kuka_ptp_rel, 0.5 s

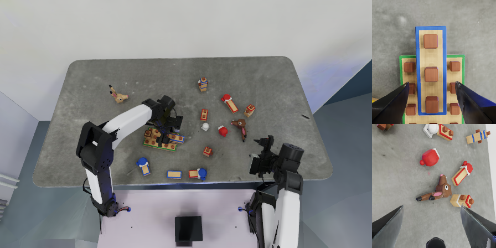R joints -18 33 33 -47 -29 -95, 213 -284 153, 70 28 -66, 71 -15 69, 65. L joints -34 111 84 -56 10 69, 308 64 62, -4 -23 -97, -98 22 -1, 53. Camera -90 -9 918, 48 0 -88, 0 -100 0

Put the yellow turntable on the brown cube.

R: GRIP(65.2)
L: PTP_REL {A1 2.42, A2 2.75, A3 15.43, A4 -13.95, A5 -1.96, A6 5.53}
L: GRIP(53.7)
